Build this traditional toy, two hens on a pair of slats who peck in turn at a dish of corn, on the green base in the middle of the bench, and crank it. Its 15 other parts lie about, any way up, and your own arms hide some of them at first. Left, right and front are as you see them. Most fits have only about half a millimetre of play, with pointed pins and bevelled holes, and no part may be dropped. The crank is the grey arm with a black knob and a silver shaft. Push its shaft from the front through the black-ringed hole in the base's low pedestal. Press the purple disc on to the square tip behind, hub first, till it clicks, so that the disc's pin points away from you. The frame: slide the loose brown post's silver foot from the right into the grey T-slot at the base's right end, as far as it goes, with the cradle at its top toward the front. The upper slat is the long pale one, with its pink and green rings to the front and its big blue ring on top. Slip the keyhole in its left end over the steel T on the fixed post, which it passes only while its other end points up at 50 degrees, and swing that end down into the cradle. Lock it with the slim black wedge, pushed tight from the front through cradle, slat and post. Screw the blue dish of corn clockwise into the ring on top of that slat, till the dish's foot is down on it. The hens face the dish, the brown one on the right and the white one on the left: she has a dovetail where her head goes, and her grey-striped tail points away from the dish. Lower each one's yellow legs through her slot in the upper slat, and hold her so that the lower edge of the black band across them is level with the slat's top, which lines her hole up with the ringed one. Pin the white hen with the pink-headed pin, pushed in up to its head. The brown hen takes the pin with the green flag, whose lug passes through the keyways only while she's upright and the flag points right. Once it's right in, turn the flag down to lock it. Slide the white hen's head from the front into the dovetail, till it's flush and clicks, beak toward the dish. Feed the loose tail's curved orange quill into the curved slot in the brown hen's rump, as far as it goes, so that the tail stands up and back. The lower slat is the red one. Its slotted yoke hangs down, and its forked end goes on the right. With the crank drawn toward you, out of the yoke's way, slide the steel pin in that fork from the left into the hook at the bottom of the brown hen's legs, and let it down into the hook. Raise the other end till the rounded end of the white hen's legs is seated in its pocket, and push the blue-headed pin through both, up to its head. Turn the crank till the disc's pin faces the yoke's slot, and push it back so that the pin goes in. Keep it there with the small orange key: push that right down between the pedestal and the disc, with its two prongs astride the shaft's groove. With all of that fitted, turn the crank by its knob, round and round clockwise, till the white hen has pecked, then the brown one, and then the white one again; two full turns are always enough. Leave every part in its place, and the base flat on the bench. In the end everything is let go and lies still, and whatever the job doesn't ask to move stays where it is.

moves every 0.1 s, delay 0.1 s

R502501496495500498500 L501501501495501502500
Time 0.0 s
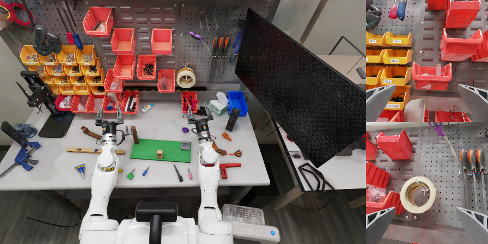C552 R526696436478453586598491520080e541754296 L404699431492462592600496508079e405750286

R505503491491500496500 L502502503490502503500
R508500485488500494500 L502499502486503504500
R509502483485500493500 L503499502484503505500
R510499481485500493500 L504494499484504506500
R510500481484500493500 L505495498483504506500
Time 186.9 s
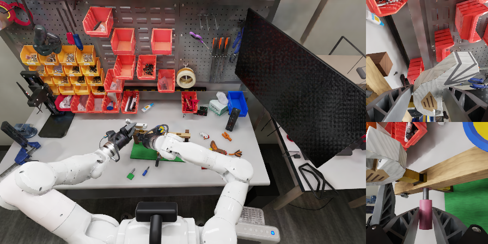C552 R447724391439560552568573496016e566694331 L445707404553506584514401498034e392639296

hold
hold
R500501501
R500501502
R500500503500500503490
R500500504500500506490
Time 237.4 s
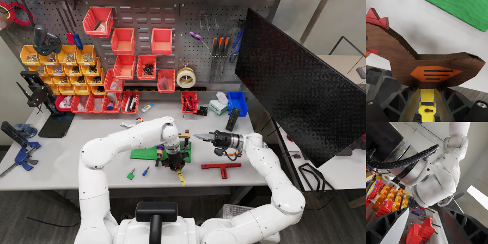C552 R520683374402483504512415449044e600677294 L503746353517595474593493535016e428654330

L499512502501500504490
L499513501501500503490
L500514500
Re502506499 L500512500
Re502506499 L499510501501500502490
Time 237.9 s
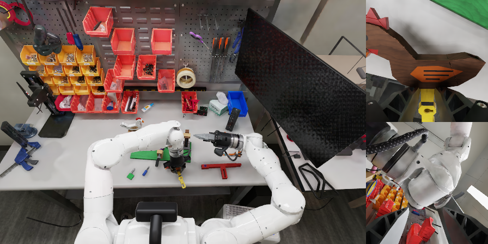C552 R520684374401484505512415449044e600677294 L503752353511596475594498534016e434654330

L499509500e510498499
L500509500e510498499
L499508501500501502490
L499507501
L499504500
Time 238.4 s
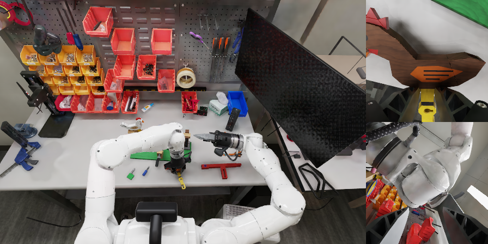C552 R520683374402483505512415449044e600678294 L503756353509597476594500533016e437654330

L499502500
hold
hold
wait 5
L499505501
L499508501
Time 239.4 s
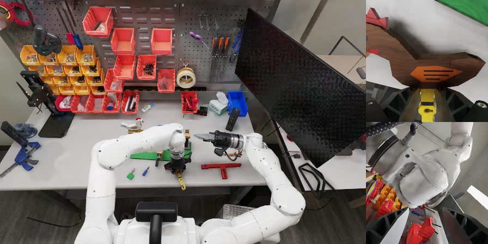C552 R520683374401483505512415449044e600679294 L503757353508597476594500533016e438655331

L499509500501500500490
L500508500
L499506498
L499507499
L500508499
